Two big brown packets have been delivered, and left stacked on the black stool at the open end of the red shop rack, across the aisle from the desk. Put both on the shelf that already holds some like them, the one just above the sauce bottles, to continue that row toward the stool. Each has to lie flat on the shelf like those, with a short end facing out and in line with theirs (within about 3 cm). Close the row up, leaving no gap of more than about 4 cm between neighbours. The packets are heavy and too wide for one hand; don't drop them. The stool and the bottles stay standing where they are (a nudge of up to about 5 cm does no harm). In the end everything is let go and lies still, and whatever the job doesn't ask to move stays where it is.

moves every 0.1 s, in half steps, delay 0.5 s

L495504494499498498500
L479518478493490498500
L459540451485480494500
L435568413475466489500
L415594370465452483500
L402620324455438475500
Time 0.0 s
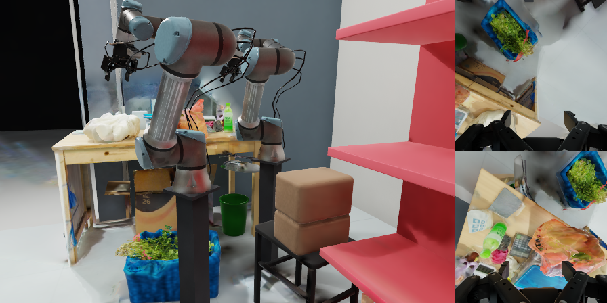C512 R499492725462587532438502422087 L385494573462587530440501420088

L403642274448428468500
L428614313457442473500
L442622277455436467500
L465632240452430462500
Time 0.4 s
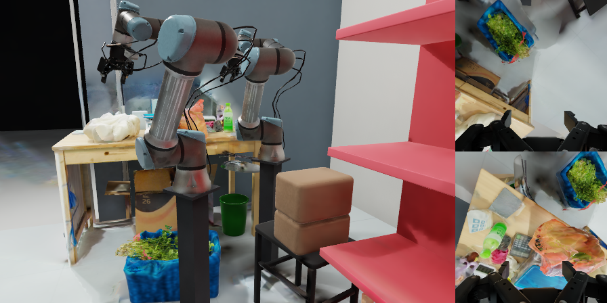C512 R499492725462587532438502422087 L379500567462590520448497415088

L478606286463442468500
L503620245458434459500
L513588309470452467500
L541606265465442459500
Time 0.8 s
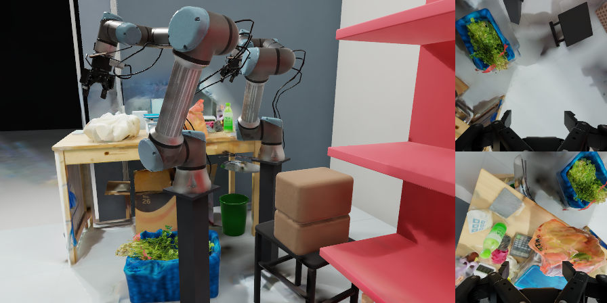C512 R499492725462587532438502422087 L368515543471596493471484406088

L579618229462434448500
L573596275470446457500
L611606249469438448500
L590576318480454460500
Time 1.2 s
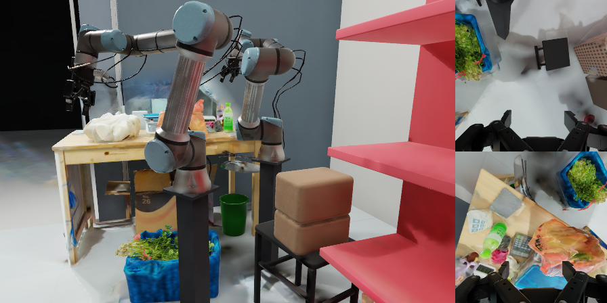C512 R499492725462587532438502422087 L365529514491595471493470405088

L629586296480448451500
L667592282481442443500
L644574326484454453500
L675576320488450448500
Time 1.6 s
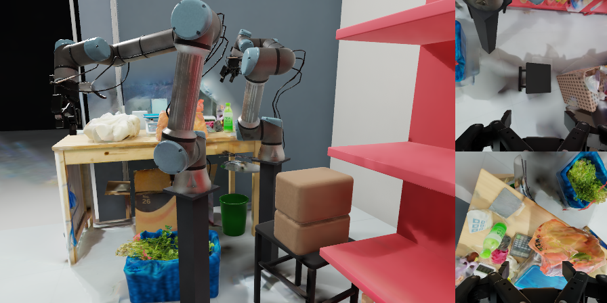C512 R499492725462587532438502422087 L373541486517590459509457410088

L696576332491448445500
L661558371494460455500
L677558378496458454500
L678554396500462456500
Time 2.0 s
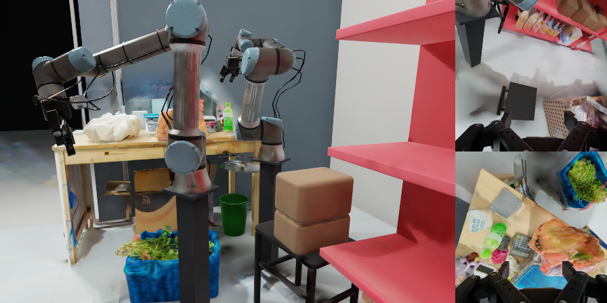C512 R499492725462587532438502422087 L388552461544580458519447418088

L677552407501462457500
L662544425503468463500
L627534446504476471500
L584522466503484482500
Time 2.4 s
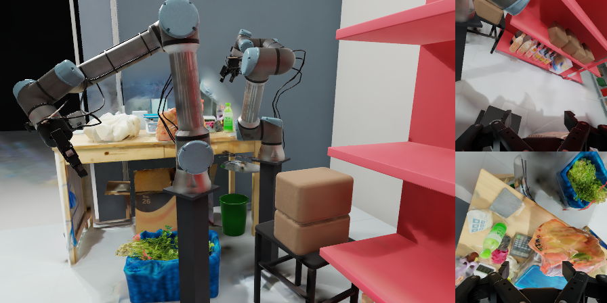C512 R499492725462587532438502422087 L409560442566567466522439424088

L550514482503490487500
L526508491501494494500
L515504496
L506502498
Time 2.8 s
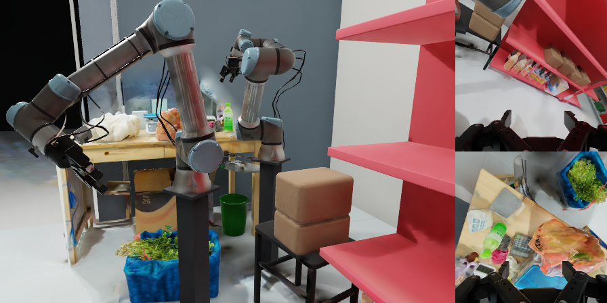C512 R499492725462587532438502422087 L429566431580555477523436427088

hold
hold
hold
R493502495498498501500
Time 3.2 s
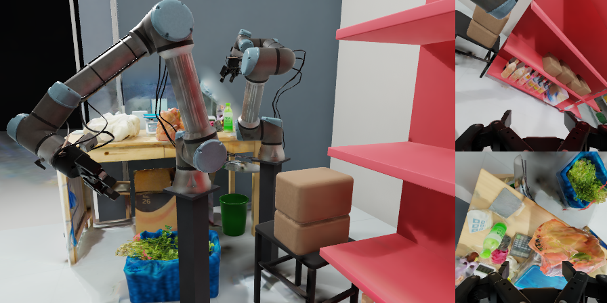C512 R499492725462587532438502422087 L435568429584551481523435427088

R475508482493494504500
R445518460485488507500
R413530430476480512500
R380540394466474515500
R354550353454466517500
R336558309442460517500
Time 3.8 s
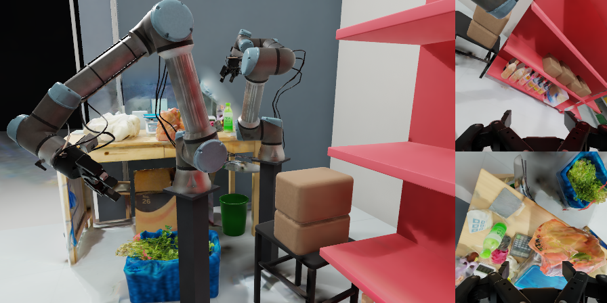C512 R498492725462587532438502422087 L435568429584551481523435427088

R371546339452468511500
R370548304444464508500
R375550266437462503500
R403540305449468501500
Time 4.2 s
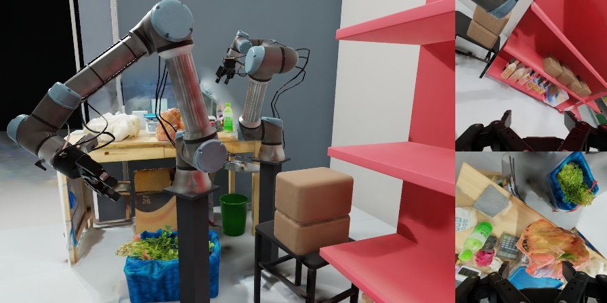C512 R487496715455587519445490417087 L435568429584551481523435427088

R407542260439464496500
R422542219431460490500
R444532268444468489500
R461534225436464480500
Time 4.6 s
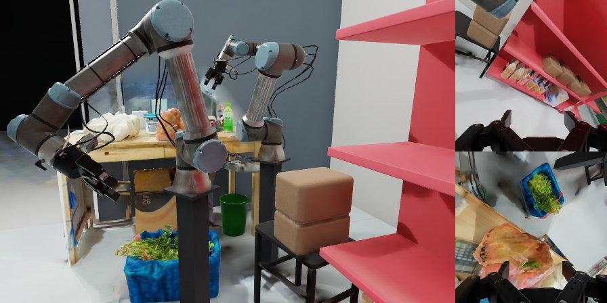C512 R470502693450586492459468414087 L435568429584551481523435427088

R480524295453474482500
R498524251446468472500
R522524214441464463500
R524520264452470467500
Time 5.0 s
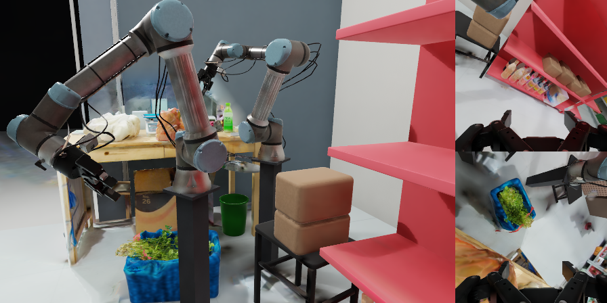C512 R458507664454581462472447420087 L435568429584551481523435427088

R550520232450466459500
R578518219449464449500
R570514275461470457500
R596514262461468450500
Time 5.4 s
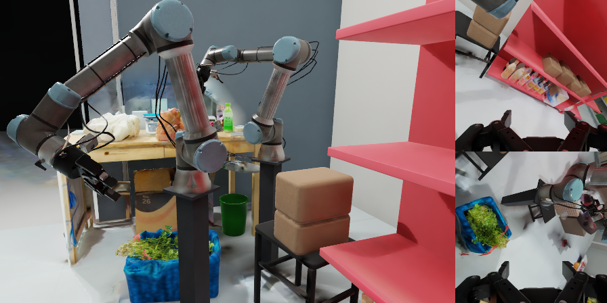C512 R456510635468573440476432431087 L435568429584551481523435427088

R617514262465468443500
R598510314473476455500
R614510312476474450500
R624510321481474449500
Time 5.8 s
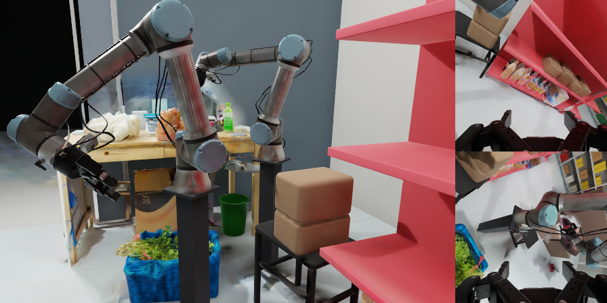C512 R462513602490562422472423443087 L435568429584551481523435427088

R634510326482474447500
R631510341486474449500
R615508370490478456500
R588506406494484468500
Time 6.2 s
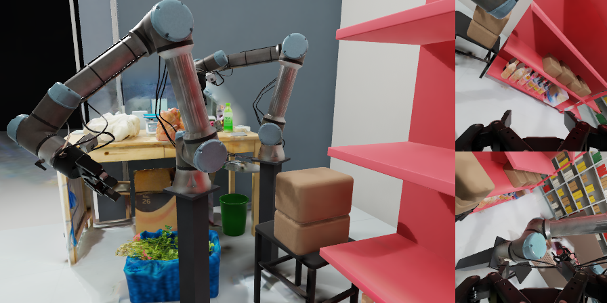C512 R474514577512550414463422449087 L435568429584551481523435427088

R559504440498490478500
R534504466500494487500
R519502482499498493500
R509502492
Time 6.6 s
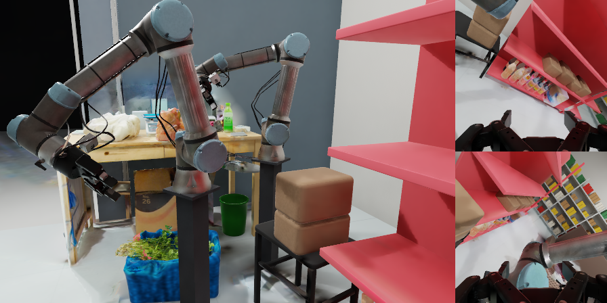C512 R489515556531540413453428450087 L435568429584551481523435427088

R505502496
hold
hold
hold
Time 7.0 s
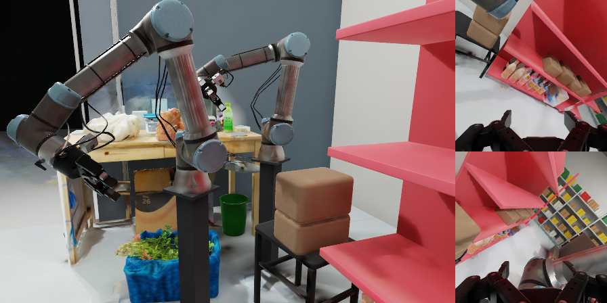C512 R496515549537536415449431449087 L435568429584551481523435427088

hold
hold
hold
R503498497
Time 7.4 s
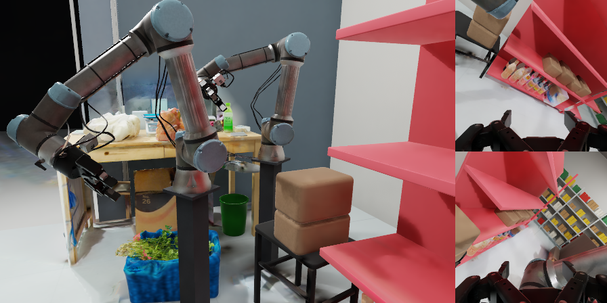C512 R497516549538535414448432449087 L435568429584551481523435427088

R514496491496498495500
R532492479491498489500
R551488465482500481500
R568486451477502472500
R583484441472504466500
R591484432470508460500
R596490428470514455500
R595500426473522449500
R592516429481530446500
R588540434491538445500
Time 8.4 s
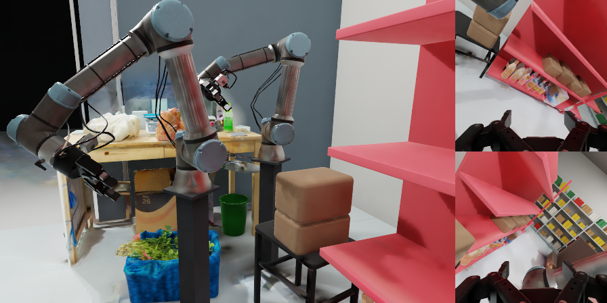C512 R503514544540525412442433454087 L435568429584551481523435427088

R586568444503542448500
R588600458519546451500
R592636476534546456500
R602670498550544461500
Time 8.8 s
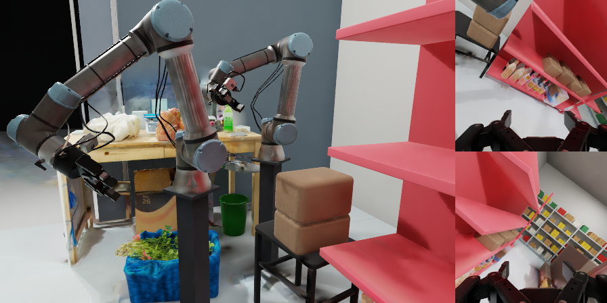C512 R515513535538506408427440466087 L435568429584551481523435427088

R615698526566538466500
R631716557578530474500
R606672555564518483500
R616674580571510488500
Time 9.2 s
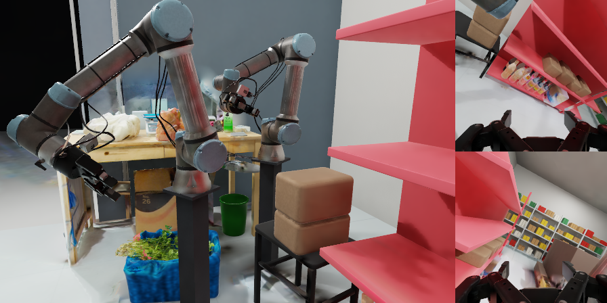C512 R525521528521500402411459481087 L435568429584551481523435427088

R628674607576502491500
R642678636586496494500
R616640617569494495500
R620632634571488498500
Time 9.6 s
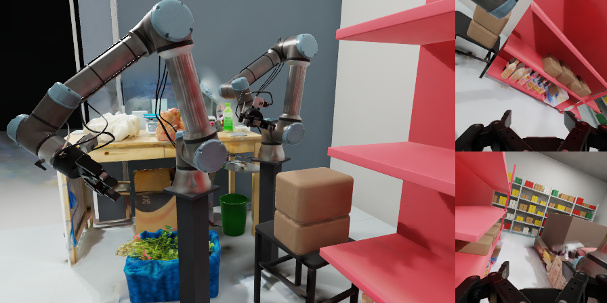C512 R539544531507524403404476487087 L435568429584551481523435427088

R620618647570482499500
R623610663572476499500
R620596668570474499500
R605578660564472499500
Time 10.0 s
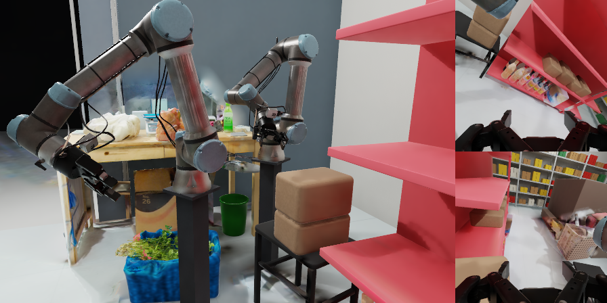C512 R554564543507552415403485482087 L435568429584551481523435427088

R586558637551476499500
R561538605538480499500
R539522569526486499500
R523512540516492500500
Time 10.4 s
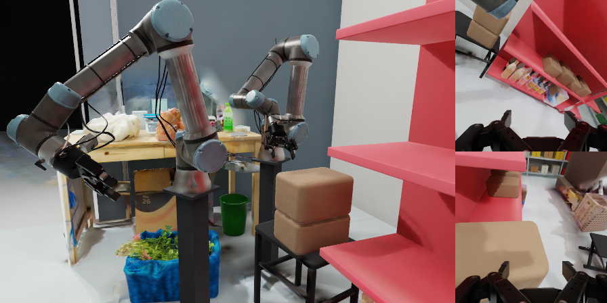C512 R568579561513574434404492472087 L435568429584551481523435427088

R512506521507496499500
R506502510
R503500503
hold
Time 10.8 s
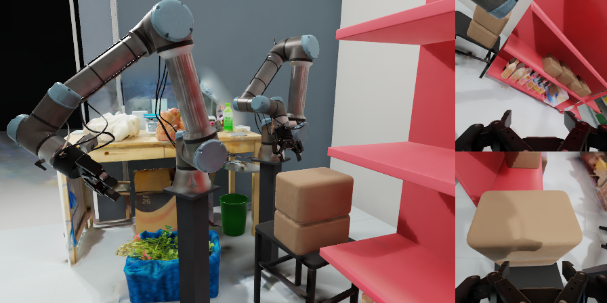C512 R578585576519586453408499462087 L435568429584551481523435427088

hold
L505500496
L521504488499496498500
L544510474496490498500
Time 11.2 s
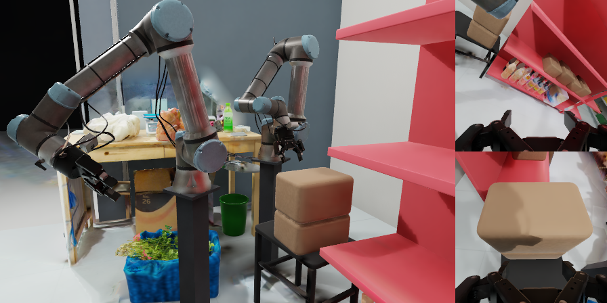C512 R579586579520588456408500460087 L435568429584551481523435427088

L575516459493482498500
L610526445490472498500
L646532435487464497500
L684540430485456494500
L720546433482448494500
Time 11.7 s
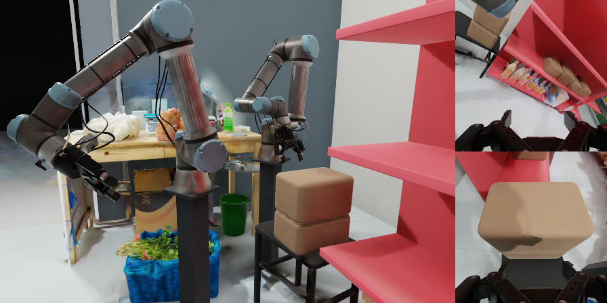C512 R579586579520587456408501460087 L437568428584551482524435428088

L755550441480442491500
L705540459485454492500
L728544474484450490500
L755546493484446490500
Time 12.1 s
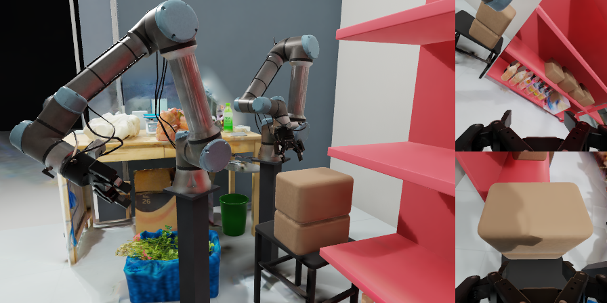C512 R579586579520587456408500460087 L450571421586550490532432434088

L706538500488458492500
L741544520485450489500
L768548547486446486500
L719540544488456489500
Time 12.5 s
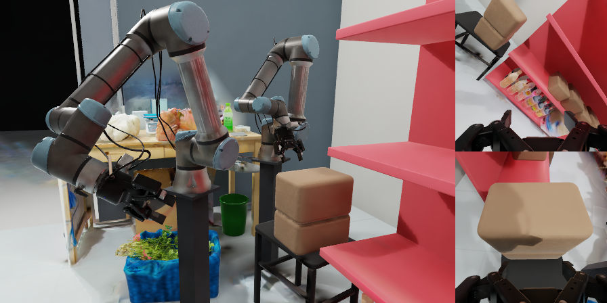C512 R579586578520587456408500460087 L478576414588547506542426447088

L749544574487450485500
L769548607486444483500
L716540593488454486500
L737544625490448485500
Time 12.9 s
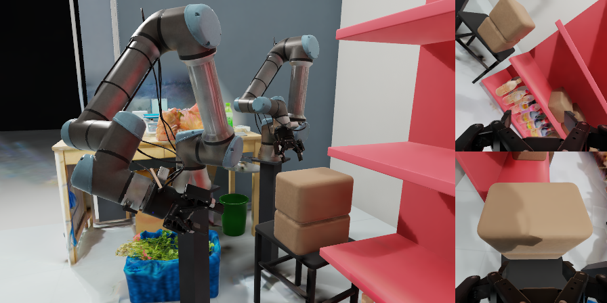C512 R579586578520587456408500460087 L506581415587544521549422462088

L744548659490444482500
L694538633493456485500
L704542666492452484500
L701542692493450482500
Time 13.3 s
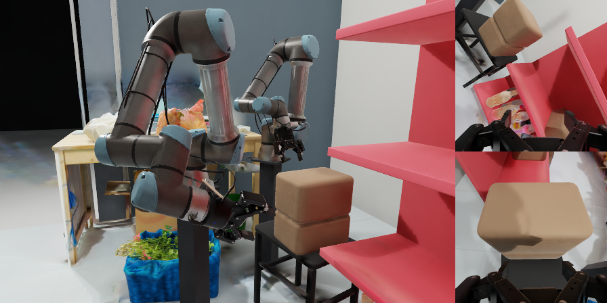C512 R579586578520587456408500460087 L537587424583540538551417477088

L656534659494460487500
L658536686496456485500
L649538704497454484500
L614530665497464487500
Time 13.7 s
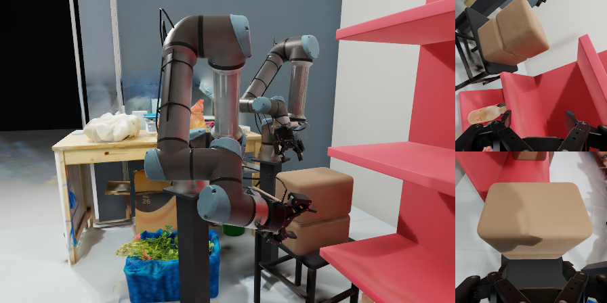C512 R579586578520587456408500460087 L563592440576537553548413491088

L609532680498462486500
L598530684498464486500
L591530690500464487500
L577528683500466487500
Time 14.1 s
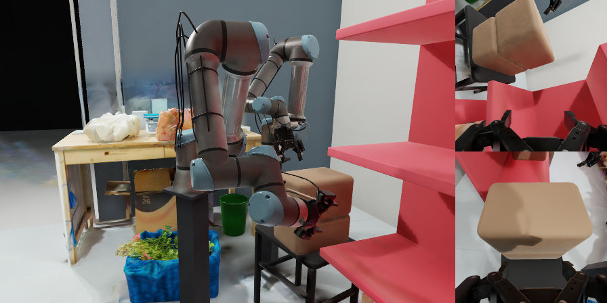C512 R579586578520587456408500460087 L584596461567534566544410502088

L561524657499472490500
L542518619499480493500
L526512578501486494500
L514508545500492497500
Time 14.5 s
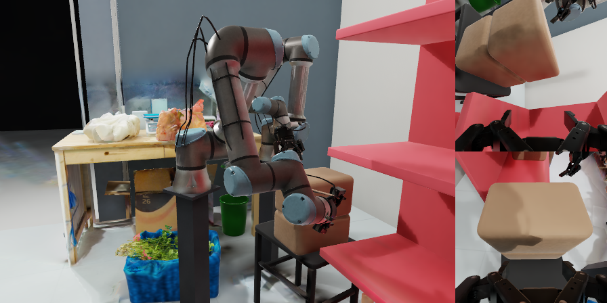C512 R579586578520587456408500460087 L597600483558531576537408509088

L506504523
L503502510
L503500503
hold
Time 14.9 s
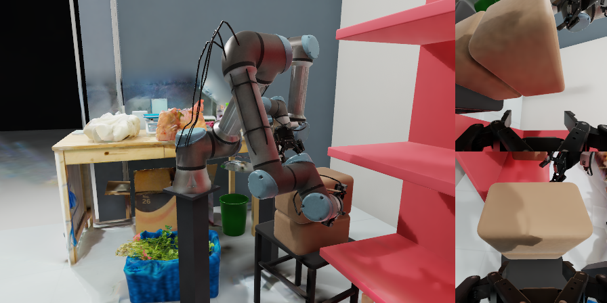C512 R579586579520587456408500460087 L604603501550529581532406513088

hold
hold
hold
hold
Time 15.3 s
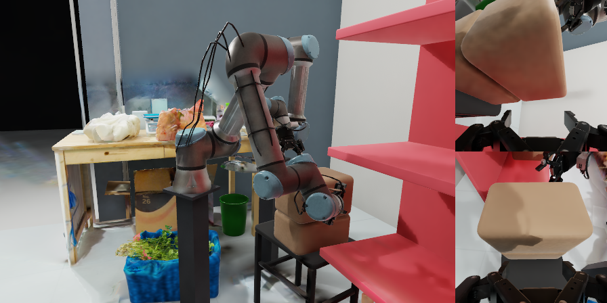C512 R579586579520587456408500460087 L605603504549528582532406514088

R502512496500500500460 L501500507500500500460
R504522492498500501460 L502500514500500500460
R504528492497500500460 L503500519500500500460
R504534489 L502500524
R505538488497500500465 L505500527500500500460
R505536488497500500480 L505498525500500500460
R506538485497500500494 L503498526500500500460
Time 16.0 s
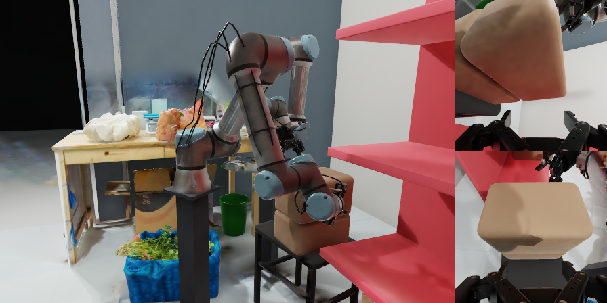C512 R579586578520587456408500460087 L605603504549528583531406514088

R506540485497500500495 L505498527500500500460
R505536488 L503498526500500500460
R505538488497500497500 L503498526500500500471
R505538488 L503498526500500500485
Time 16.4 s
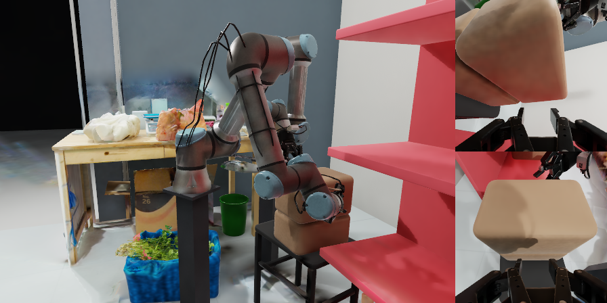C512 R580591577520587455408500460047 L605603507549528583531406513048

R505536488 L505498525499500498492
R504534486 L504498523499500498495
R504532486497500500500 L504498523
R504530486 L502498522
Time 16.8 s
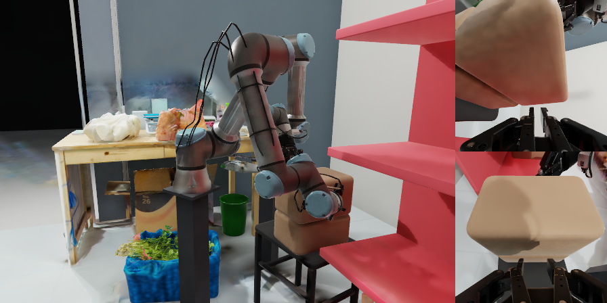C512 R580595575520586454408500460043 L606603510549528583532406513008

R504528486 L502498522
R506524485 L499498521
R506520485 L498498520
R504516483 L498498520
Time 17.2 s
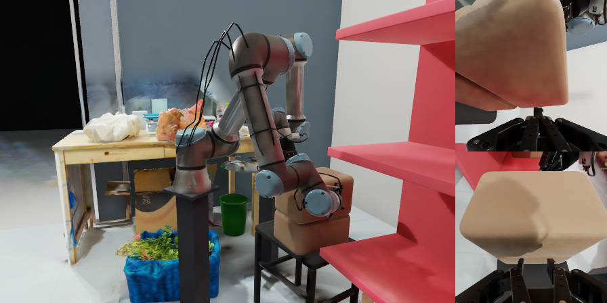C512 R581599574521586453408501460043 L606603513549528583531406513000

R504514483 L497498518
R503512485499500498500 L497498518
R504510486 L496500517
R503508487 L496500514
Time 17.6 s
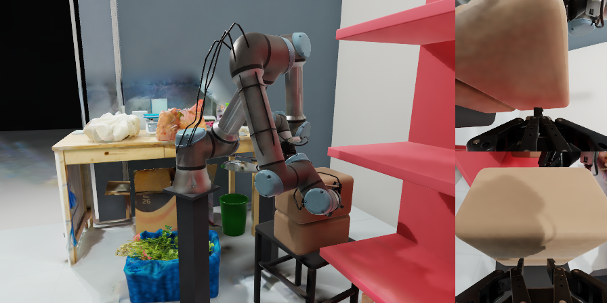C512 R582603572521585452408500460043 L607603516549528583531406513000

R503506487 L496500511
R503504487 L496500511
R503502487 L496498511
R501502489 L498498510
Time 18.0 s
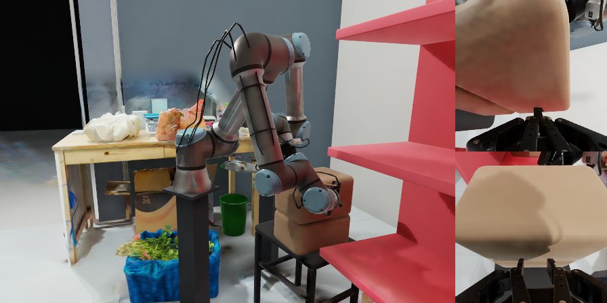C512 R582604571521585452408500460043 L606603518549528583531406513000

R502502490 L496498508
R502500490 L496500508
R502500490 L496500508
R502500490 L496500508
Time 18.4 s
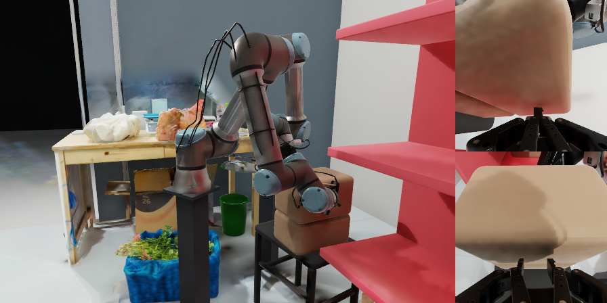C512 R583605569522585452408501460043 L606604519549528583531406513000

R501502492 L496500508
R499502490 L496498508
R499502490 L496498508
R501502489 L496498508
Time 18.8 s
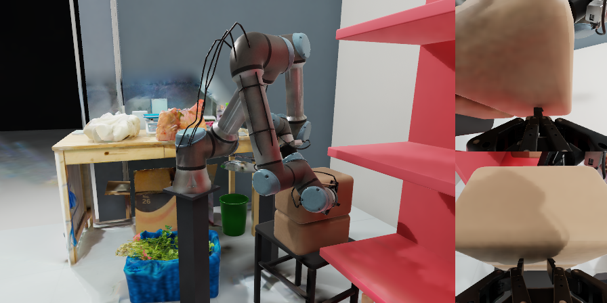C512 R584605568522585452408501460043 L606604520549528583531406513000

R501500489 L495500509
R501500489 L495500509
R499500490 L495500509
R499500490 L496500508
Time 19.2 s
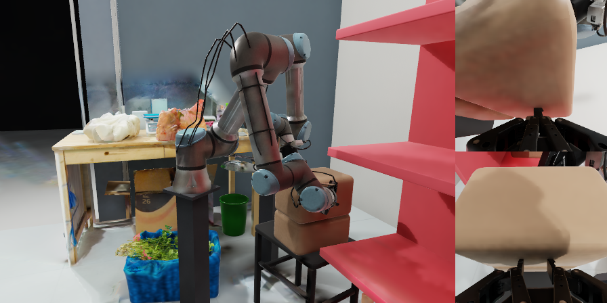C512 R584605568522585452408501460043 L605604521549528582531406514000

R499500493 L496500508
R499500493 L496500508
R498500494 L496500508
R498498494 L495500507
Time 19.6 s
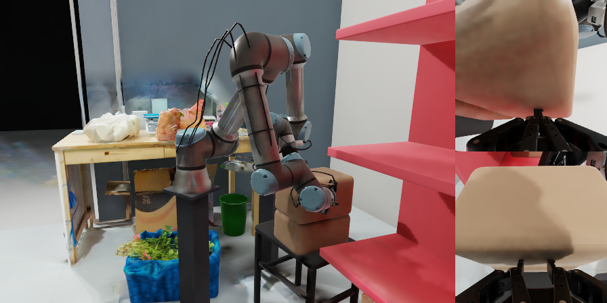C512 R584605567522585453408501460043 L605604521550528582531406514000

R498498494 L495500507
R498498494 L495500507
R498498494 L495500507
R498498494 L495500507
R498498494 L495500507
R498498494 L495500507
R498498494 L495500507
R499498493 L496500508
R498498491 L495500509
R498488491 L495490509
R498478491 L495480509
R499466493 L495468509
R498458491 L495460507
R498458491 L495462507
R498468491 L495470507
R498478491 L496480508
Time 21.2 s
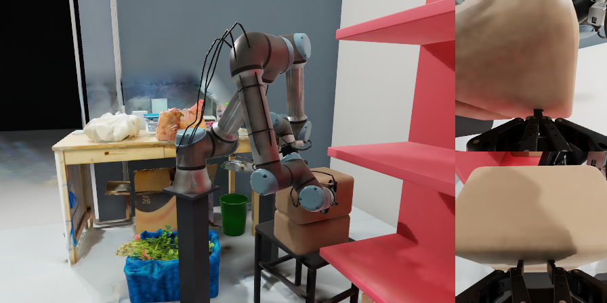C512 R584605567522586453408501460043 L605603522550528582530406514000

R498486491 L496490508
R498490491 L495494509
R498492491 L495498509
R498494491 L495498509
